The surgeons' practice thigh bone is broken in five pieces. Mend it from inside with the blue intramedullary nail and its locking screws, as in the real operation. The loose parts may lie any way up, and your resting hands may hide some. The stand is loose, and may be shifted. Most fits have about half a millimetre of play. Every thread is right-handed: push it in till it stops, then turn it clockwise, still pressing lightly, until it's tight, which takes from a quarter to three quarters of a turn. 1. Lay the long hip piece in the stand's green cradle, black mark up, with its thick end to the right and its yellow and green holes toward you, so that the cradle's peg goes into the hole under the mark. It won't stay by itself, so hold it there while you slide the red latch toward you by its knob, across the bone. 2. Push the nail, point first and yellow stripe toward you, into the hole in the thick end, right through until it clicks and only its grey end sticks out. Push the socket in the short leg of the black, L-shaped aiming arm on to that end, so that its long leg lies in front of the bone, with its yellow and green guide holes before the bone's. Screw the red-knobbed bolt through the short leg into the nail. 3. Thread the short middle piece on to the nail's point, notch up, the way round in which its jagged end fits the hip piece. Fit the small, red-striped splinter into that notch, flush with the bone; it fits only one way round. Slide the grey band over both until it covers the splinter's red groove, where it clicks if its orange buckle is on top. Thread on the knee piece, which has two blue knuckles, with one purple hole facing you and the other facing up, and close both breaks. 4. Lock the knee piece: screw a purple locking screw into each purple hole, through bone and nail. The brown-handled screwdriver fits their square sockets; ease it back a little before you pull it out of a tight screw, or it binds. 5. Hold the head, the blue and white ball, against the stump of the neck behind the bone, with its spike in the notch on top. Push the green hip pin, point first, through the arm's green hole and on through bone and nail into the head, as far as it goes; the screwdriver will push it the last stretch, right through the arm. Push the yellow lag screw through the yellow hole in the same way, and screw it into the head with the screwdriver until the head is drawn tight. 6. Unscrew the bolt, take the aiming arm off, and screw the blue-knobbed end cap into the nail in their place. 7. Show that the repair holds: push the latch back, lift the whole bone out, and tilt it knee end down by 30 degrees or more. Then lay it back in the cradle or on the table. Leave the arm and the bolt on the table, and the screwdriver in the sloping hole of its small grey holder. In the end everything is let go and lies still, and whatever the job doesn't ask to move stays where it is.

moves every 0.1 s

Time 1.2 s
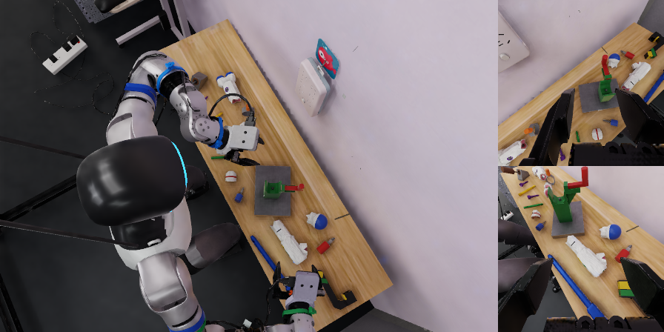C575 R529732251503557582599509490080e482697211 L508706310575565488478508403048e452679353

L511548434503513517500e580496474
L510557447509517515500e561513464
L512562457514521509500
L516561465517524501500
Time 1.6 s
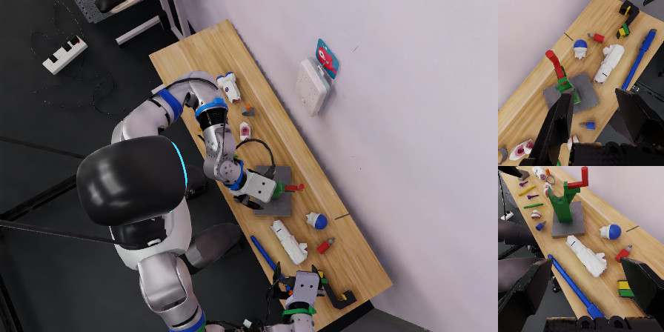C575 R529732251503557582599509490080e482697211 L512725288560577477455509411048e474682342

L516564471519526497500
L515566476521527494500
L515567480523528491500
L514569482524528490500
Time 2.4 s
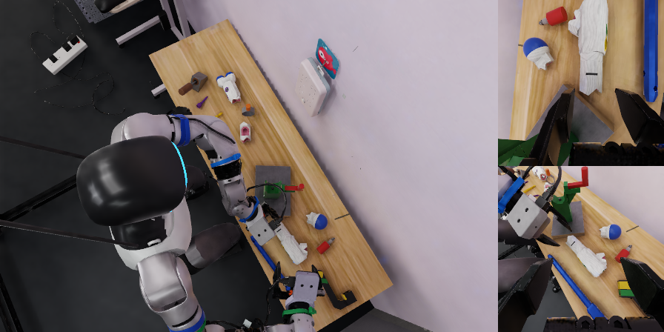C575 R529732251503557582599509490080e482697211 L516757277556580479425538445048e480693321

L504497498501502498500
L503496497
L503497498
L502498499
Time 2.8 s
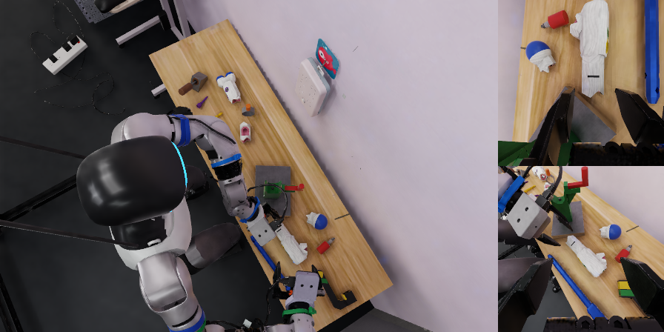C575 R529732251503557582599509490080e482697211 L517756277557579478425539446048e480693320

hold
hold
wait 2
L507510496
L515519492
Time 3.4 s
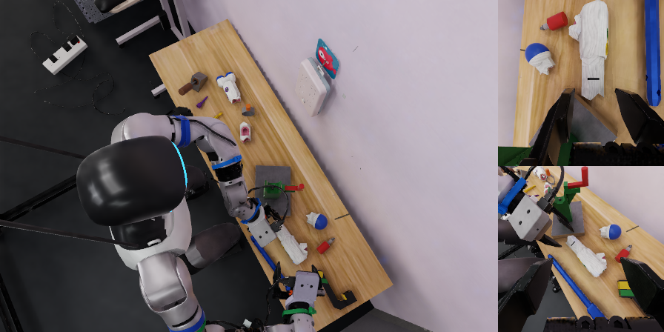C575 R529732251503557582599509490080e482697211 L518758275557579478424539448048e481693318

L517521494
L514518499
L511516503
L510515501
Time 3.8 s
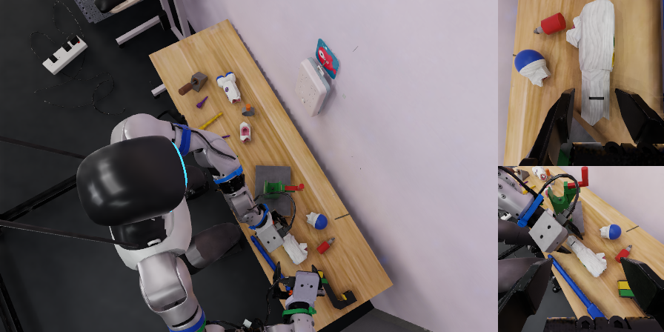C575 R529732251503557582599509490080e482697211 L523763273557579478425539447048e480696311

L506511502
L503506504
L500504504501500500460
L498503501500501500460
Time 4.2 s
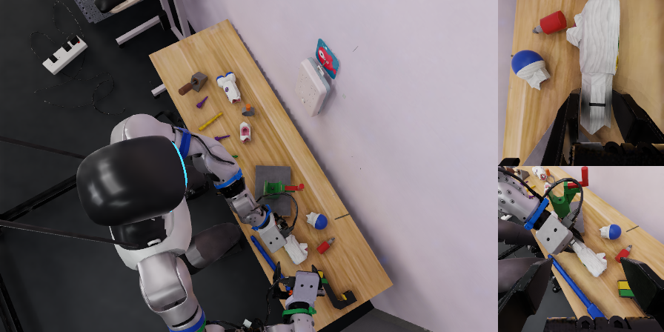C575 R529732251503557582599509490080e482697211 L525765273558579478425540447033e479697308

L498503501500501500468
L497503501500500501469
L497503501500500501469
L497502501500500501469
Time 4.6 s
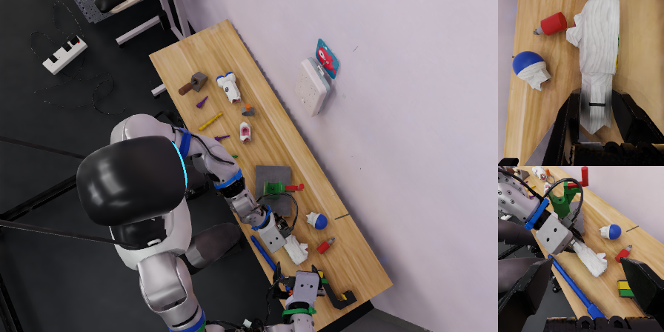C575 R529732251503557582599509490080e482697211 L525765273558578478425541447032e479697308

L498502501
L498502501
L498502501
L498502501
L498502501
L498502501
L498502501
L498502501
L498502501
L498502501
L498502501
L498502501
L498502501
L497490501499500502490
L497477502
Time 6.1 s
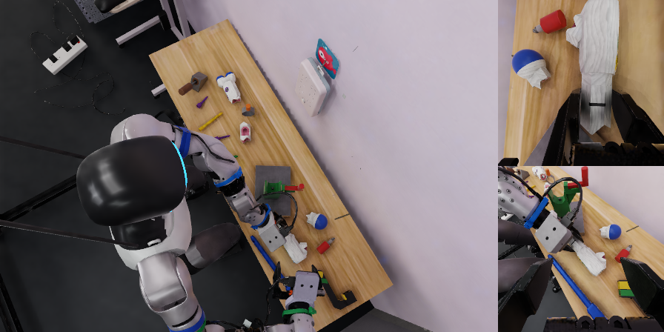C575 R529732251503557582599509490080e480697210 L524764275557579478424540448032e479695312

R476495509501497492477 L487455506487503511490
R453491518502493484477 L482439515476504517490
R441481532505487472488 L472432519468506518490
R446475540507484463500e448496490 L464429504462509513490
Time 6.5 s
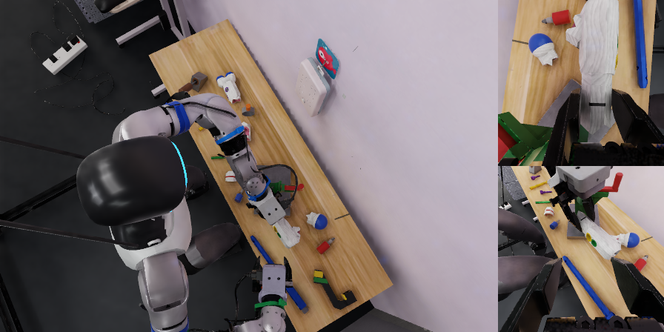C575 R513731257506555583600491499058e467697206 L516748286539582458418510443032e478684334

R453477541506481457500e457498498 L464436519471508503490
R456480542506480456500 L464440525477507495490
R462485542506479456500 L461461539498508489490e443471540
R466489538505479457500 L456472535511513485490e446471526
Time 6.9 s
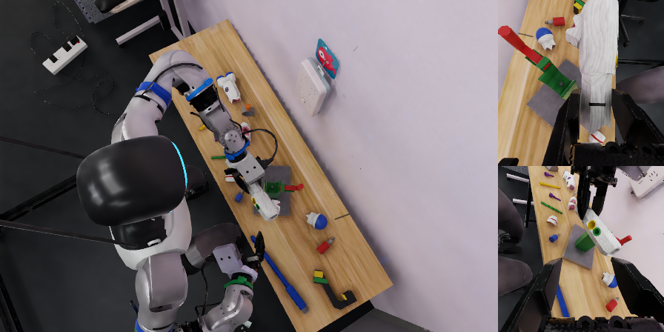C575 R500725270514545588580442517058e455699208 L501734301537574444416501446032e462673352

R474493537504479458500 L474483521512511487490
R479495536504479459500 L492487503505508491490
R500499533504479460500 L502493494500504495490
R518505529504480461500 L504494497499501496490
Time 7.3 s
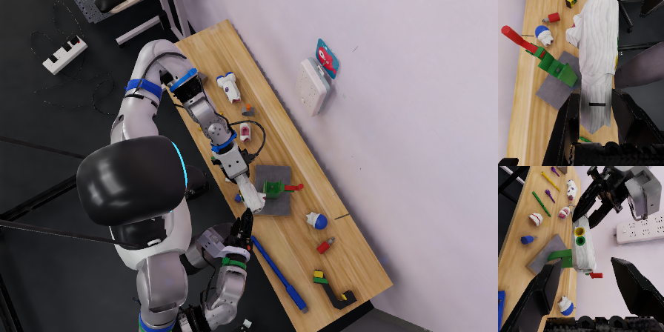C575 R499721283513532594533409527058e456705214 L496732304538576447412511454032e455669355

R514508517502487477500 L505494497499501497490
R501508506500494492500 L505494498499500497490
R494504501 L504494497
R495500502 L504495498
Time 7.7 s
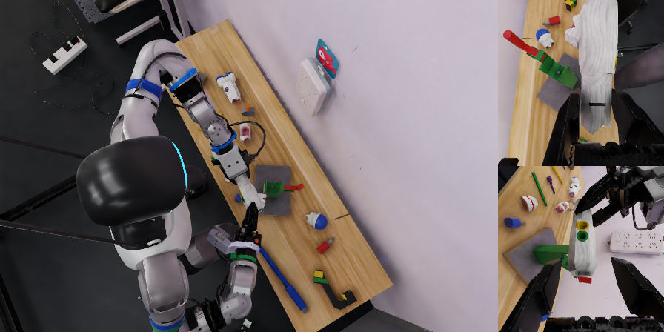C575 R502724285510531594517406529058e463708217 L496731304539575446412512454032e455669355

R496499502 L503497500
R496499502 L502499501
R496499502
R497499502
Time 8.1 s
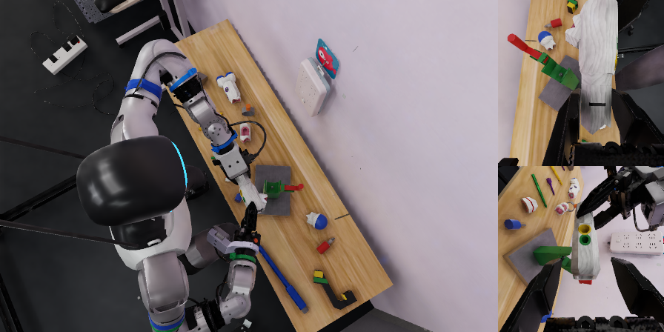C575 R502724285510531595518406529058e462708217 L497730303539574446412513454032e455669355

R498499501
hold
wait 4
R501503509501498500500
R502507518501496500500
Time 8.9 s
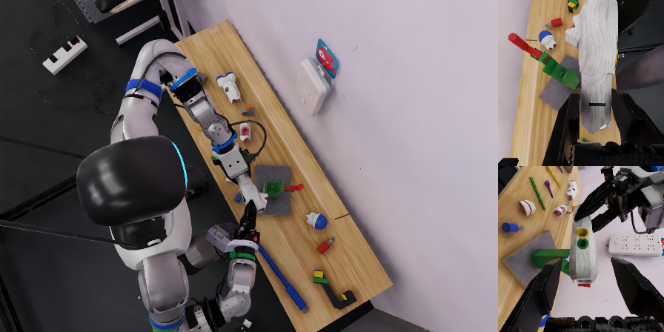C575 R501723287508529595517405527058e463708218 L497730304540575446412513454032e455669355

R502510520501496500500
R501511517
R500510513
R501508513
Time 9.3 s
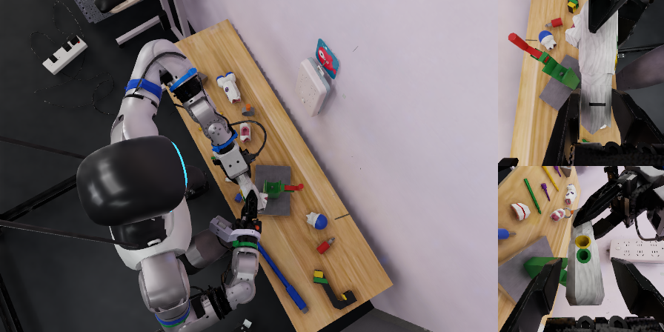C575 R501726293505527596517405526058e466711222 L497730304540575446412513454032e455669355

R502507512
R502506512
R502505507
R501504503
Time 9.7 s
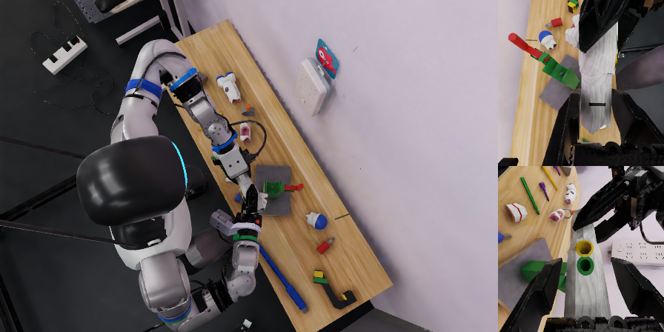C575 R502727297505528596517405526058e467712225 L497730304540575446412513454032e455669355

R501503501498500499460
R501502501499500499460
R501502501499500499460
R501500501500500499466
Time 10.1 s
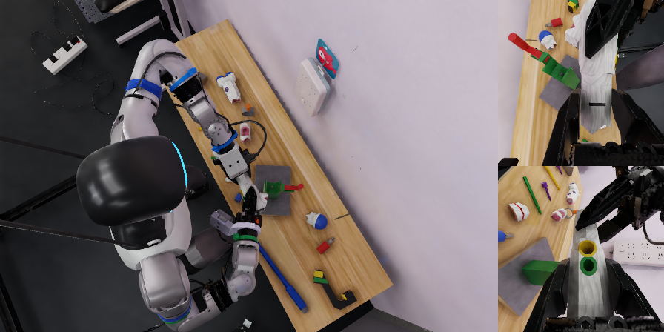C575 R502727297505529596517405528035e467712225 L497730304540575446412513454032e455669355

R501500501500500499466
R501500501500500500466
hold
hold
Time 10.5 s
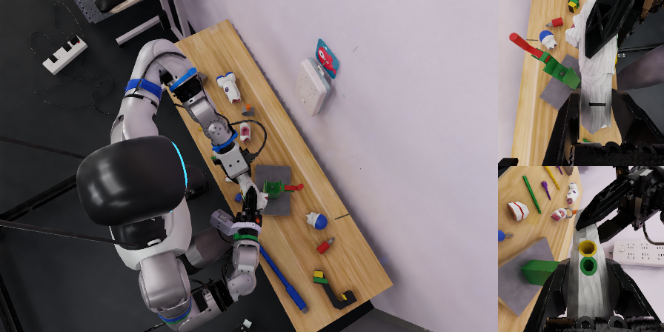C575 R502727297505529596517405528035e467712225 L497730304540575447412514454032e455669355

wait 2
L499500499500500500520
L499500499500501500520
L499500499500500500517
hold
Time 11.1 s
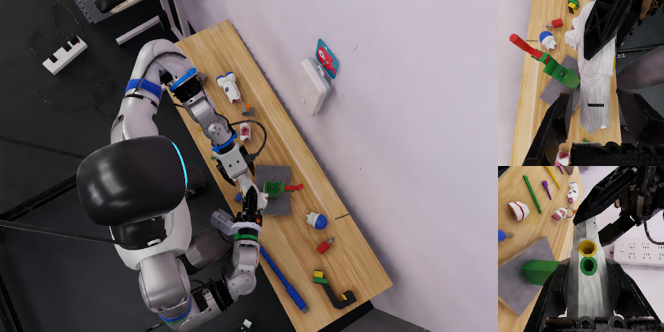C575 R502728297506529595517406528035e467712225 L497730304540574446412514454050e454669355

hold
hold
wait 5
R520493487502502501490 L494489508
R540485474504505502490 L489478516
